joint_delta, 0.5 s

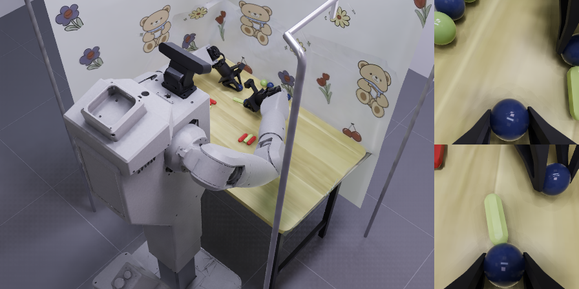R joints -44 -5 50 48 2 -14 59, 680 156 17, 0 72 -69, 100 -1 0, 34. L joints 38 28 -29 -50 -5 7 71, 731 251 20, 18 -65 -73, -96 -29 2, 34. Torso joints -326. Base. Camera -738 -858 1808, 49 41 -77, 65 -76 0

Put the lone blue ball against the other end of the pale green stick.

R500500500500500500500489 L500500500490499504496490
